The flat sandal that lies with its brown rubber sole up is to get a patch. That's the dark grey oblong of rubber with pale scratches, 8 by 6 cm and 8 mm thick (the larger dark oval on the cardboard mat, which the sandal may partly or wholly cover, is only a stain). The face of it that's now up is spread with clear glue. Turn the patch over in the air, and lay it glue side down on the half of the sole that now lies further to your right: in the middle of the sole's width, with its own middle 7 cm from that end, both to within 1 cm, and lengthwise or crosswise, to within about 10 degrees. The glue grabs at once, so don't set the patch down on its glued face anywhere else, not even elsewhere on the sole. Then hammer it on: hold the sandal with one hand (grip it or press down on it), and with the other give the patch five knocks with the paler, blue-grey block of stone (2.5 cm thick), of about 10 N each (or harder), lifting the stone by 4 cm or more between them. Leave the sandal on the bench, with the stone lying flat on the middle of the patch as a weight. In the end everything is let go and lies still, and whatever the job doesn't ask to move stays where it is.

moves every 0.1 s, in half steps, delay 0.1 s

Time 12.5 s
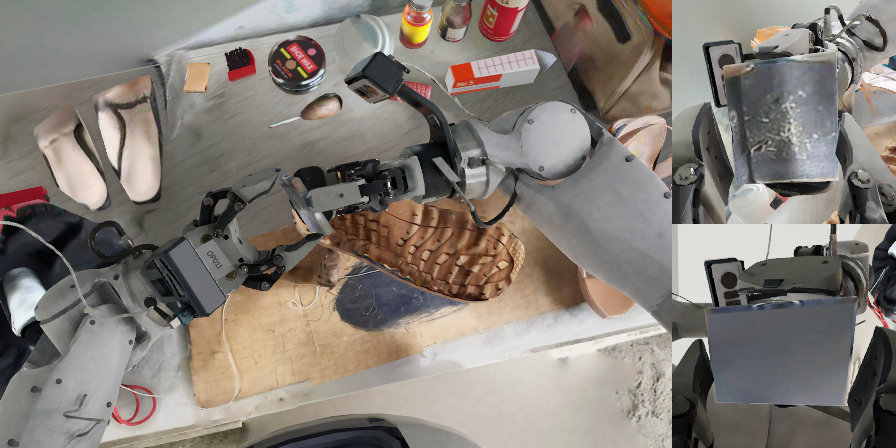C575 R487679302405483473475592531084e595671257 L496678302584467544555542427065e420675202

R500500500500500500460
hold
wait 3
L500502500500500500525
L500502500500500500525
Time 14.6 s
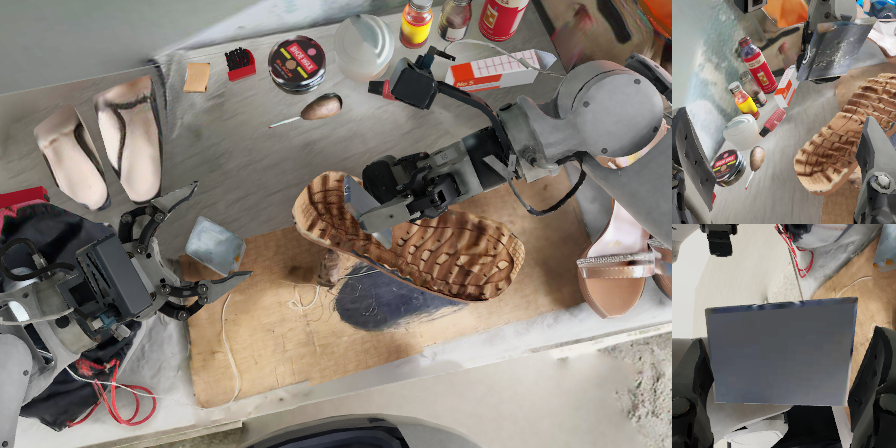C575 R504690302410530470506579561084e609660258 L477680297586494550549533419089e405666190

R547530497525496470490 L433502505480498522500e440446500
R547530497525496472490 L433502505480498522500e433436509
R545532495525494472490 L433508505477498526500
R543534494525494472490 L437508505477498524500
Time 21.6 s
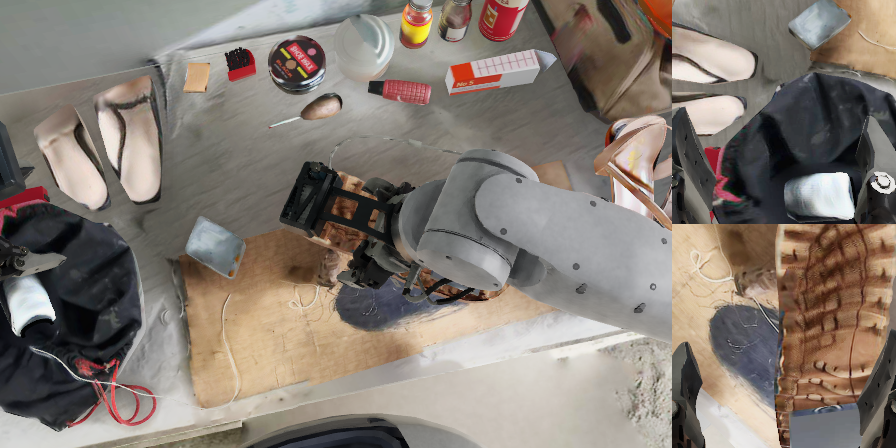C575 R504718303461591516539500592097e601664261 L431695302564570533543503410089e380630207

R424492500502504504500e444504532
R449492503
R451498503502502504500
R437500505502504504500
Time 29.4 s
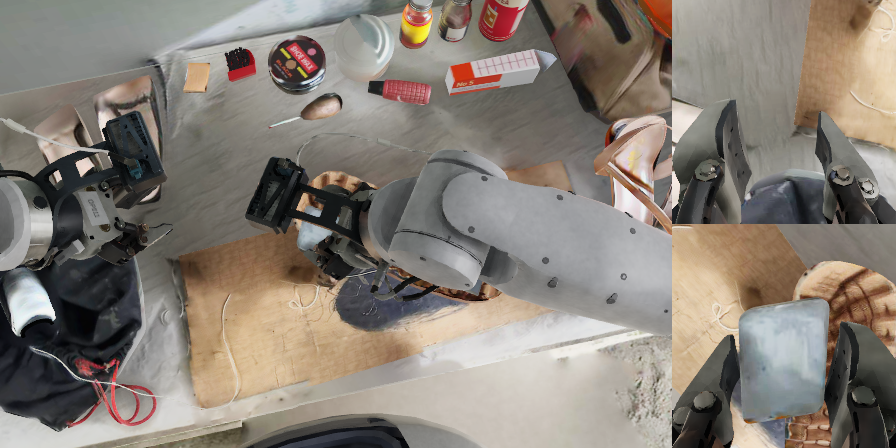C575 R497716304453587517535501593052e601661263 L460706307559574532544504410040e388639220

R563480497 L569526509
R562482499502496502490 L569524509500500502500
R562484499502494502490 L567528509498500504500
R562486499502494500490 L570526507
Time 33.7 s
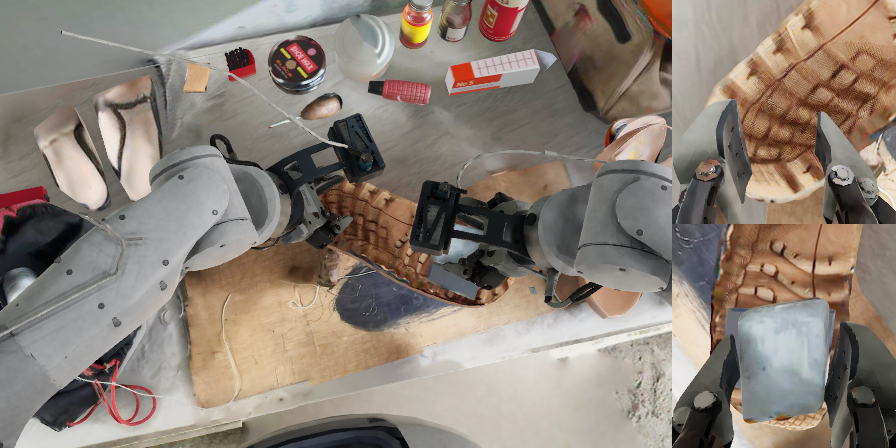C575 R531724302450586514525499597052e626648246 L504731315552580529543504410040e419657242

R501492490 L503512490
R503442490 L503510490
R503414494 L501510490
R499402506e513480495 L501510490
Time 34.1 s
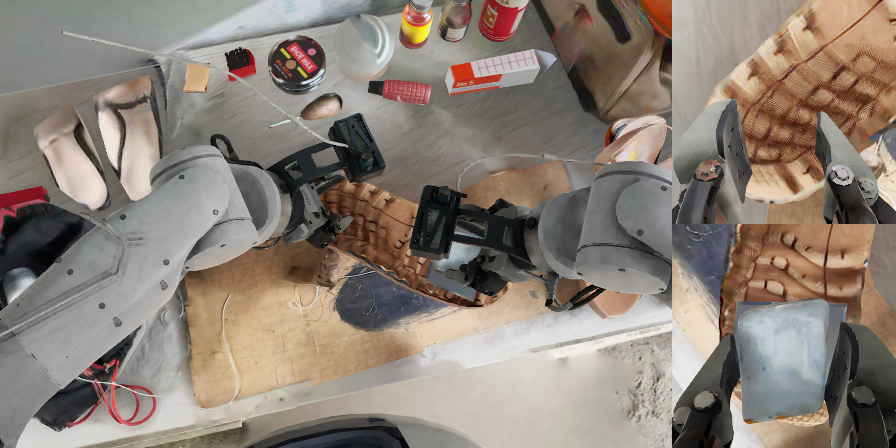C575 R531721300451586511525501597052e626648246 L504731315552580529543504410040e419657242

R500472502e501504494 L501510490
R498542500 L501510490
R503574488 L501512490
R501574490 L501512490
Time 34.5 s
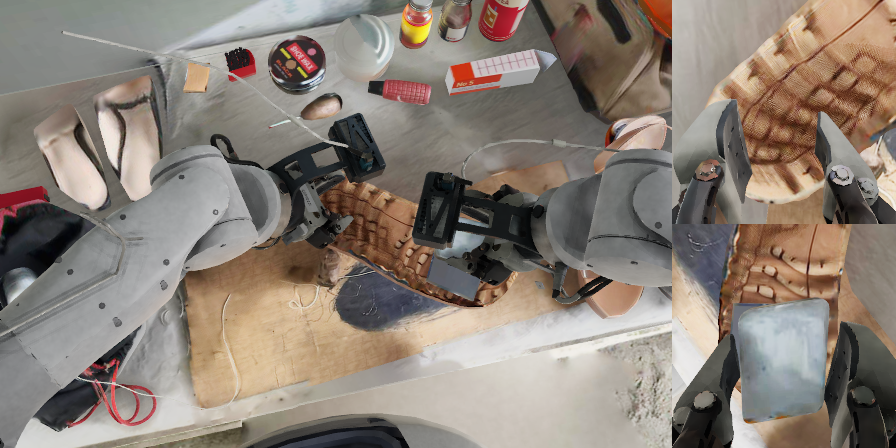C575 R531717301450586514525499597052e626648245 L504731316552580529543504410040e419657242

R501576492 L501510490
R501560490 L501510490
R503490490 L501512490
R503442490 L501510490
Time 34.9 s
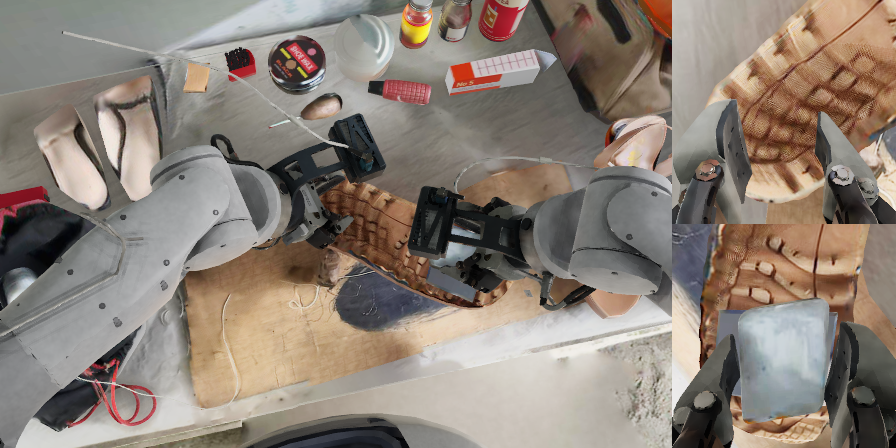C575 R531726301450586513525500597052e625651245 L504731315552580529543504410040e419657242

R503414492 L501510490
R500402504e510480497 L501510490
R500474502e501504494 L501512490
R498542502 L501512490
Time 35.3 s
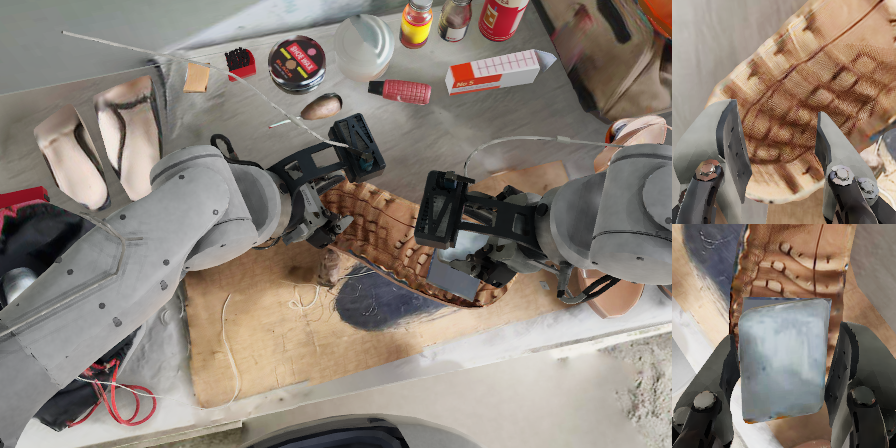C575 R531712301451586513525500597052e627648245 L504731315552580529543504410040e419657242

R501574490 L501512490
R501574490 L501512490
R501576492 L501512490
R503560490 L501512490
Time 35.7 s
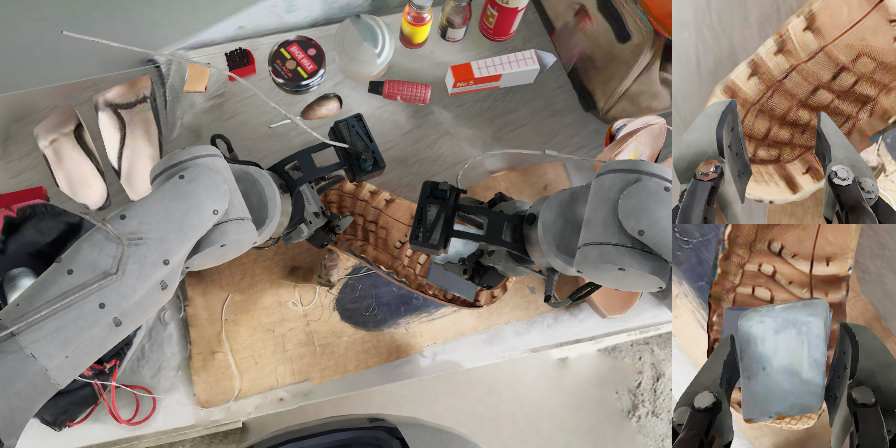C575 R531724302450586514525499597052e625652244 L504731315552580529543504410040e419657242

R503490488 L501512490
R503442490 L501510490
R501414494 L501510490
R499402506e510482499 L501510490
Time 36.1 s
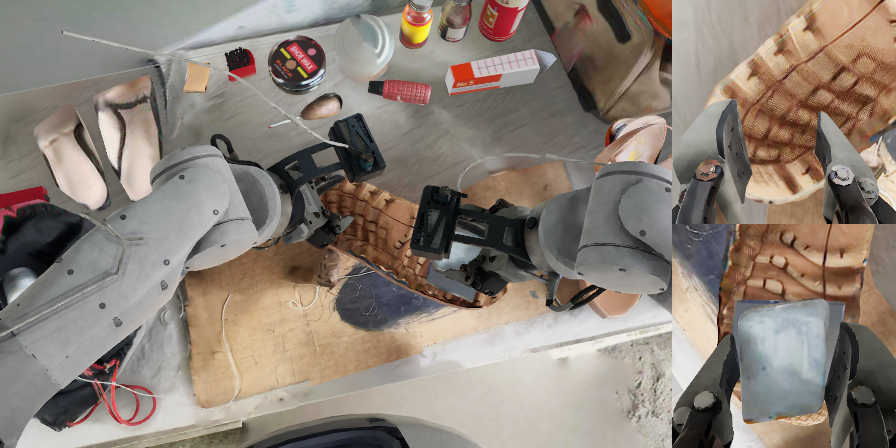C575 R531718300451586512525501597052e625651244 L504731315552580529543504410040e419657242

R500472502e501504494 L501510490
R498542500 L501510490
R501574488 L501510490
R501574488 L501510490
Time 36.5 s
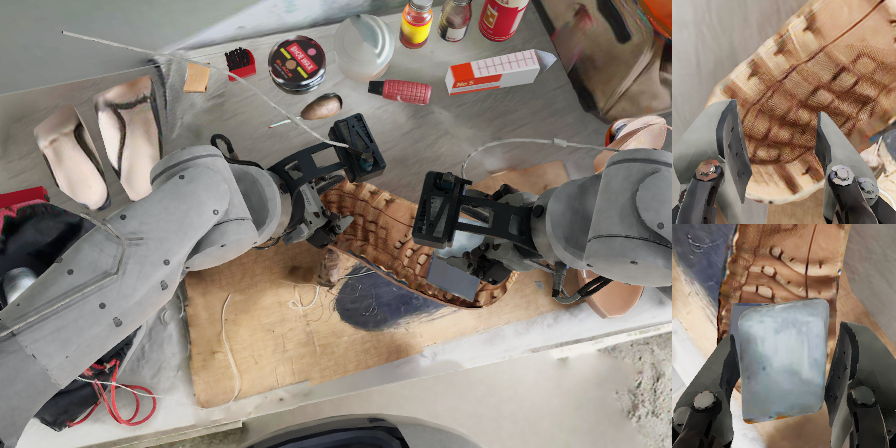C575 R531717302450586514525499597052e626651243 L504731315552580529543504410040e419657242

R501576492 L501510490
R503560490 L501510490
R503490490 L501510490
R503442490 L501510490
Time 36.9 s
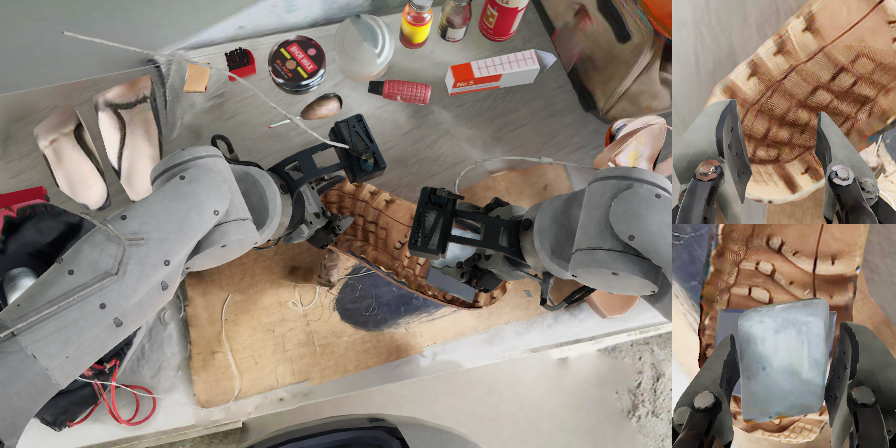C575 R531726301450586513525500597052e624654243 L504731315552580529543504410040e419657242

R501414494 L501510492
R499402506e510482501 L501510492
R500472502e501504494 L501510490
R500542502 L501510490
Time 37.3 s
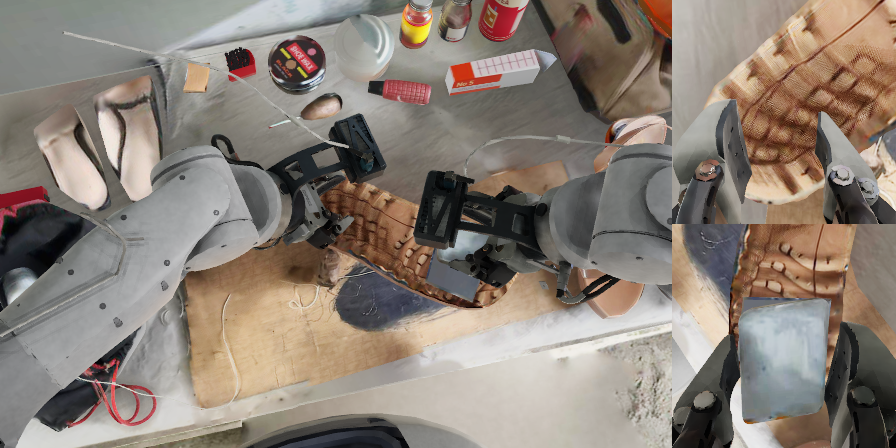C575 R531712301451586513525500597052e626651243 L504731315552580529543504410040e419657242

R501574488 L501510492
R501574490 L501510490
R501576492 L501510490
R503560490 L501510490
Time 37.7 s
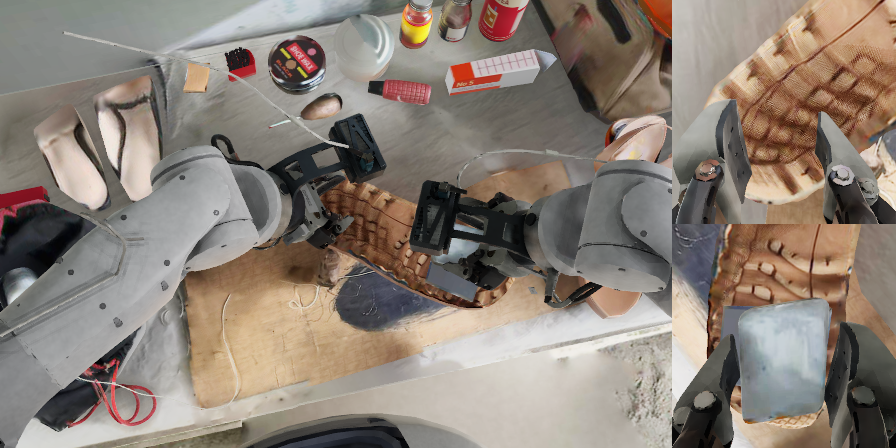C575 R531724302450586514525499597052e624655242 L504731315552580529543504410040e419657242

R501490490 L501510490
R501442490 L501508492
R501412494 L501508492
R500402504e510482501 L501510492
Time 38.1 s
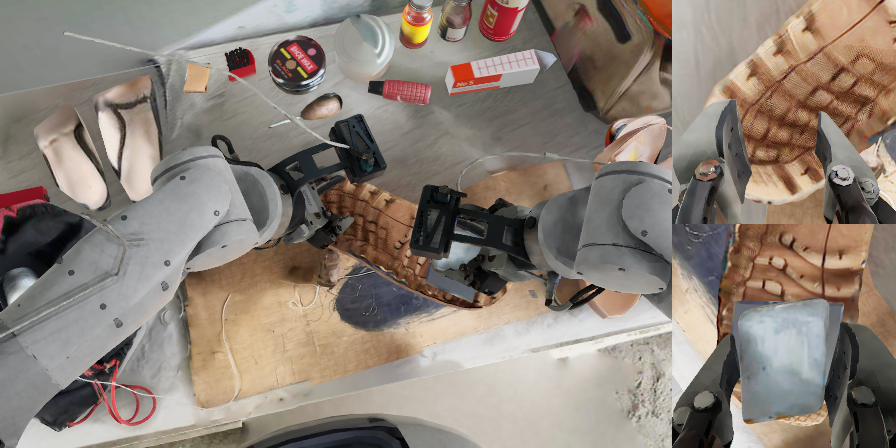C575 R531718300451586512525501597052e625654242 L504731315552580529543504410040e420657242

R500444502e504494498 L501510492
R500482502 L501508490
R502502496 L501510490
R502502496 L501510492
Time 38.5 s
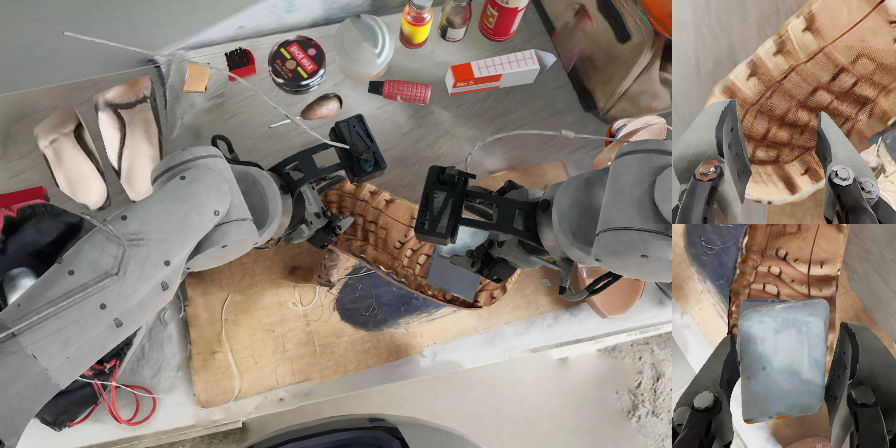C575 R531711301451586513525500597052e625653242 L504731315552580529543504410040e420657242

R500502496 L501510492
R502502496 L501510490
R502502496 L501510490
R500502496 L501510492
R500502496 L501510492
R500502496 L501510490
R500502496 L501510490
R500502496 L501510492
R500502496 L501510492
R501526494 L501510490
R499546494 L501510490
R499540492 L501510490
R499532494 L501510490
R500530500 L501510492
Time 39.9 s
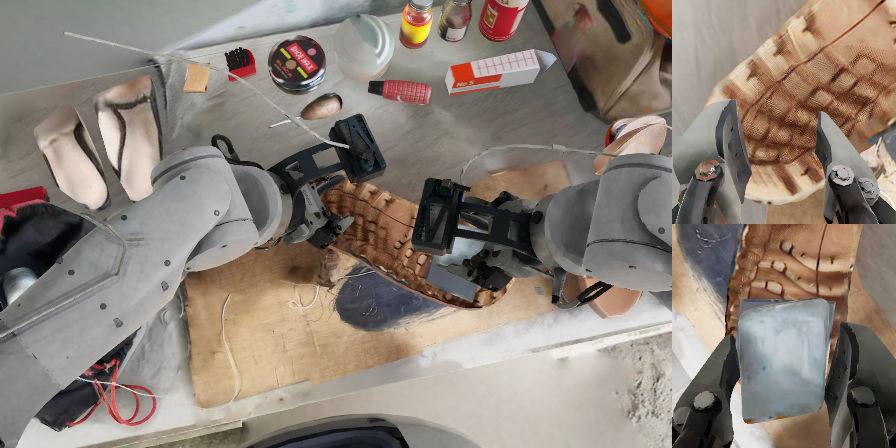C575 R531717300451586513525499597052e625654241 L504731315552580529543504410040e420657242

R500532496 L501510490
R498524496 L501510490
R498518498 L501510490
R498516498 L501510490
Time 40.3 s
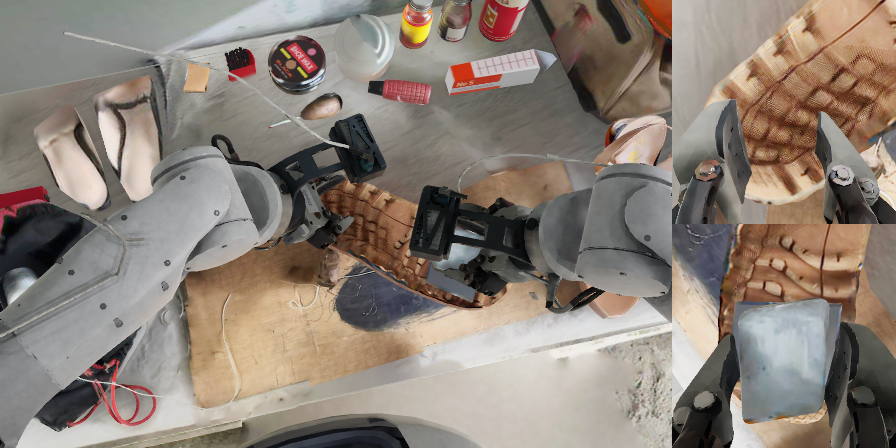C575 R531722300451586513525500597052e624656241 L504731315552580529543504410040e420657242

R500514500 L501510490
R500514498 L501510490
R500514500 L501510490
R498514500 L501510490
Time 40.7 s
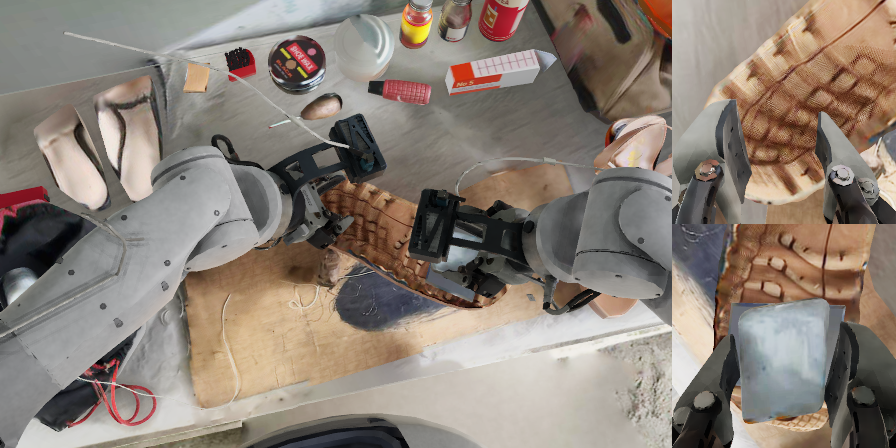C575 R531724300451586513525500597052e624656240 L504731315552580529543504410040e420657242

R500510500 L501510490
R500504498 L501510490
L501510490
L501510490
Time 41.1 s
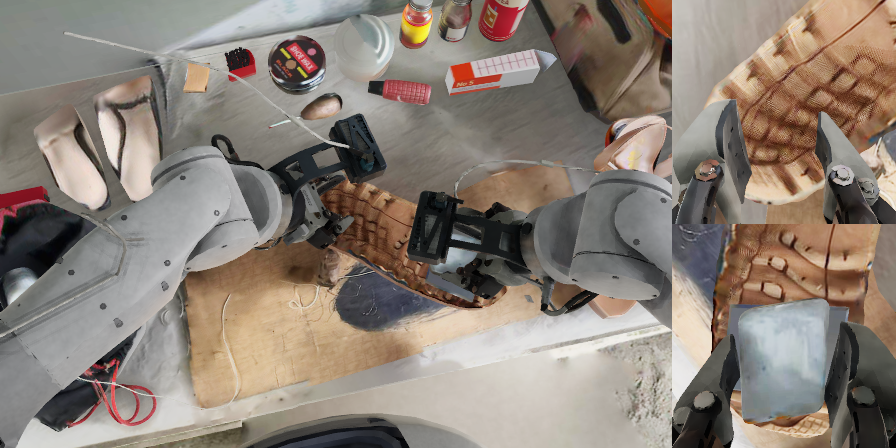C575 R531726300451586512525500597053e623657240 L504731315552580529543504410040e420657242

L501510490
L501510490
L501510490
L501510490
L501510490
L501510490
L501510490
L501510490
L501510490
L501510490
R500500500500500500524 L501510490
R500500500500500500524 L501510490
R500500500500500500519 L501510490
L499510492
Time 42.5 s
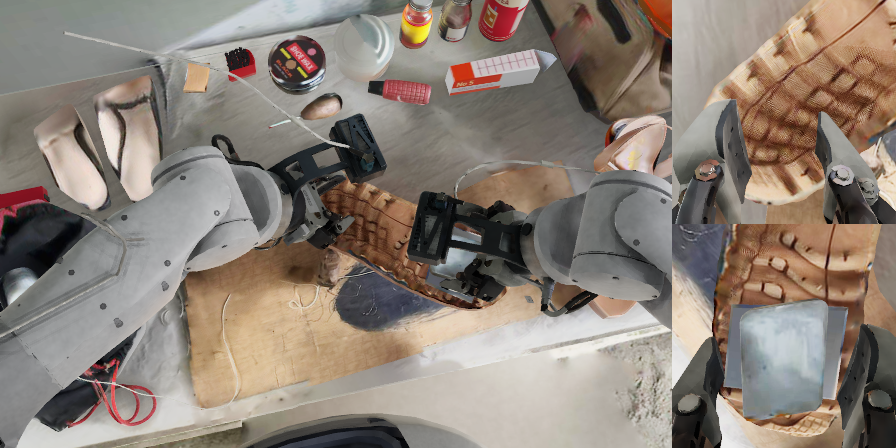C575 R531726299451586512525500597073e623657240 L504731315552580529543504410040e420657242

L499510492
L499510490
L499510490
R500484500 L499490492
R500466500 L501470492
R504440502 L489442493
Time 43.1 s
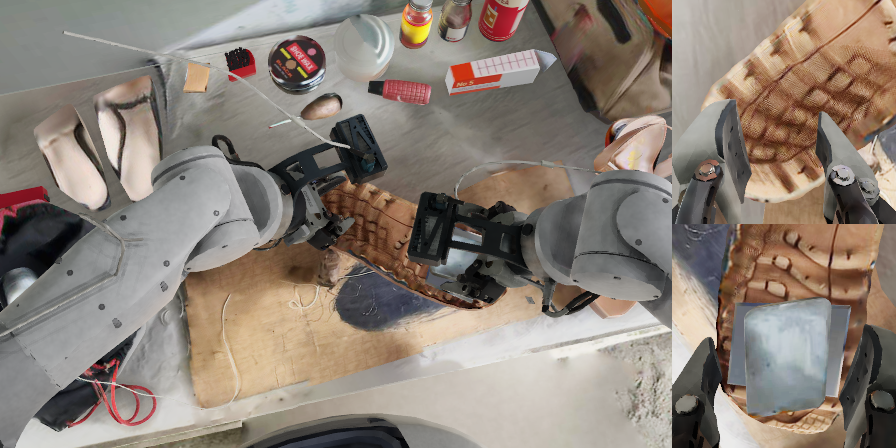C575 R531724299451586512525501597074e624656240 L504730314552581528543503410041e418656242

R510426503 L480414502
R516420502 L467404509
R522422500 L461410504
R514454501 L473444507
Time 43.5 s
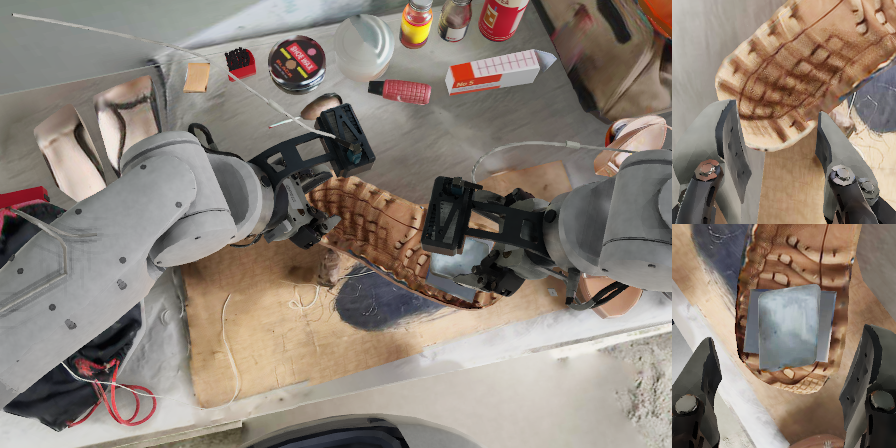C575 R534708298450586511525501597074e627650241 L497715312551582526543502410040e412652241

R506484505 L493472509
L502488504
L502490504e502506496
L499490506e502506496
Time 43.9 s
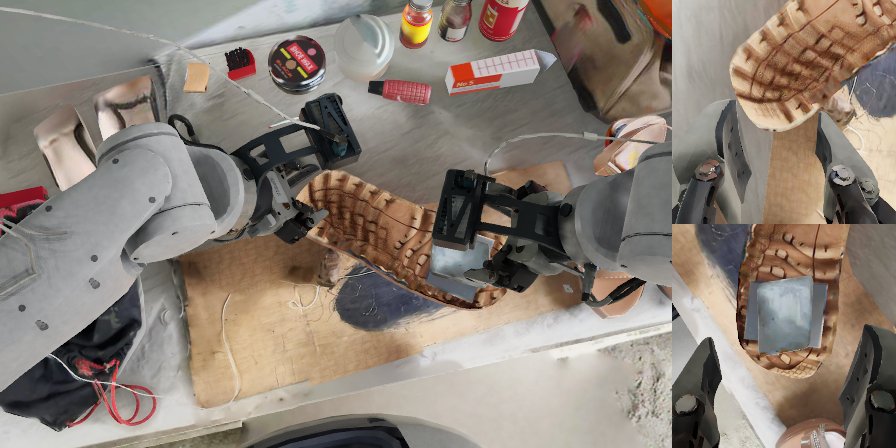C575 R534706298451586512525500597074e629647240 L496713312551582527543503410040e409651240

L504490504
L504490504
L504492504
L504492504
L504490504
L503490506
L503490506
L503490506
L503490506
L503490506
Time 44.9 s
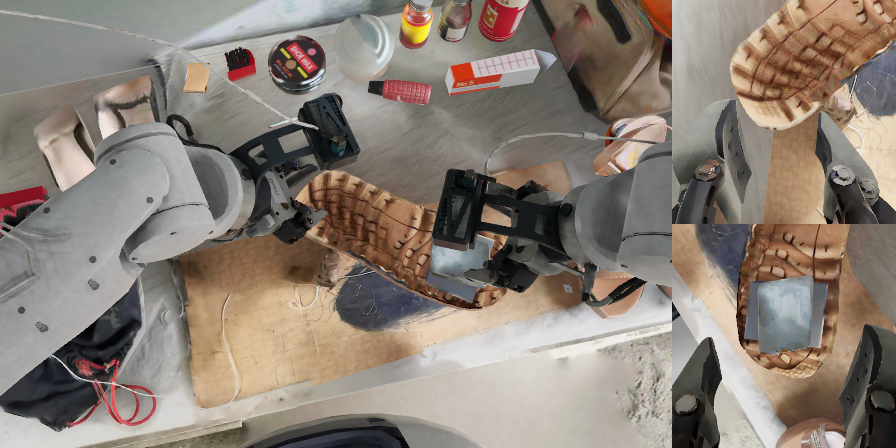C575 R535706298451586512525500597074e629647240 L496712312551581527543503410040e409652240

L502494504
L502496502
hold
hold
